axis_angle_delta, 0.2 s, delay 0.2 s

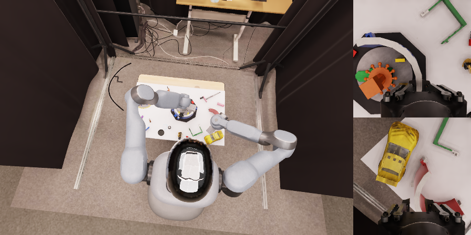R 408 -250 111, 27 -21 -94, 63 78 0, 30. L 454 32 69, 0 0 -100, -99 16 0, 12. Camera -1 42 1400, 31 2 -95, 10 -99 1

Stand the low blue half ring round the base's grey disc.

right position: 0.0 0.0 0.0; gripper: 3.0
left position: 0.2 0.0 -0.9; rotation: -0.99 0.08 -0.08 0.4; gripper: 0.0
